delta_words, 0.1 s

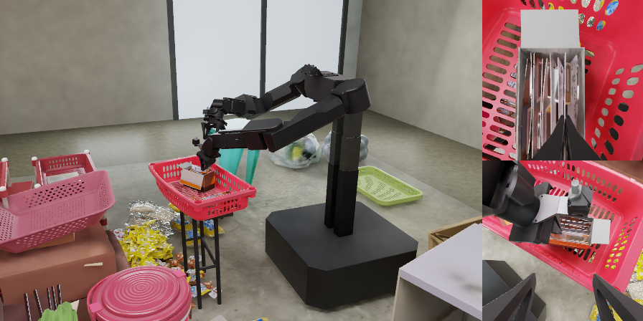R -144 597 1949, -26 79 -56, -87 6 50, 62. L -174 715 1851, -35 89 28, 63 0 78, 2. Camera 797, 0 34 94, 100 0 0

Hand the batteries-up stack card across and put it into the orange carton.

R right 0 open 1 L left 1 down 9 tipaway 0 close 2
